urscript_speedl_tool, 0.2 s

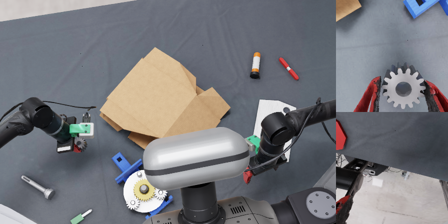R 278 1131 246, 2 96 -29, 90 11 41, 98. L -282 1168 356, 30 95 -6, 4 -8 -100, 42. Camera 1287, 0 93 37, 100 0 0

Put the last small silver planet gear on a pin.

speedl(in_tool([0.000, 0.000, 0.000, 0.00, 0.00, 0.00]), a=5) # right
rq_move(0) # right
speedl(in_tool([0.238, 0.111, 0.090, -0.42, -0.02, 1.25]), a=5) # left
rq_move(255) # left
